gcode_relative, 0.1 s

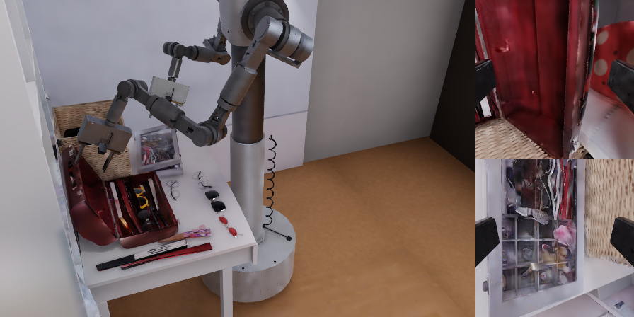R 353 -189 195, 38 35 -85, 92 -7 39, 94. L 664 250 292, 51 4 -86, 86 8 51, 94. Base. Camera 548 1780 1303, -22 -79 -56, -96 27 0

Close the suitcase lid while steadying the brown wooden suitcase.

T1 G91 G1 X6.3 Y27.9 Z-11.3 A0.7 B0.9 C-0.8 S94.0
T2 G91 G1 X0.0 Y0.0 Z0.0 A0.0 B0.0 C0.0 S93.8
